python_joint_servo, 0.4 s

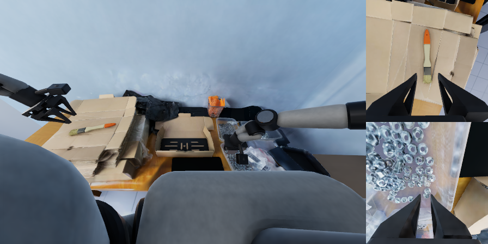R joints -75 63 -99 -112 -56 -28 -34, 347 -177 16, 10 10 -99, -1 99 10, 21. L joints -82 85 -83 -62 33 -21 -83, 368 523 231, 11 -35 -93, -96 -29 0, 47. Torso joints 619. Base. Camera 63 61 514, 70 0 -72, 0 -100 0
right.servo_j([-1.302, 1.104, -1.731, -1.955, -0.986, -0.485, -0.601])
right.gripper.move(0.021)
left.servo_j([-1.436, 1.479, -1.447, -1.081, 0.568, -0.369, -1.446])
left.gripper.move(0.047)
torso.move(0.619)
base.move(0.000, 0.000, 0.000)

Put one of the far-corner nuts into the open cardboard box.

right.servo_j([-1.302, 1.102, -1.730, -1.955, -0.986, -0.485, -0.601])
right.gripper.move(0.004)
left.servo_j([-1.438, 1.479, -1.447, -1.081, 0.567, -0.368, -1.448])
left.gripper.move(0.048)
